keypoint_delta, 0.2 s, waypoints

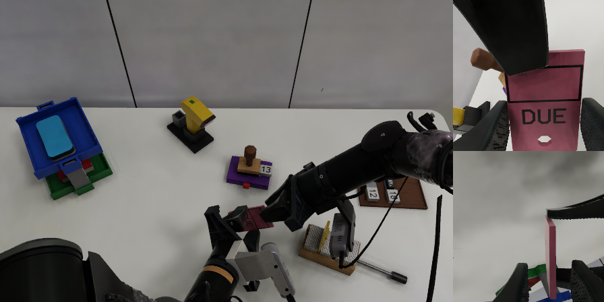R 78 572 295, -68 73 -4, -35 -37 -86, 26. L 37 602 284, 36 38 85, 43 75 -51, 45. Camera 688, 0 80 59, 100 0 0

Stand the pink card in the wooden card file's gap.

R495509497496497496500499504 L500500500498496503502504497
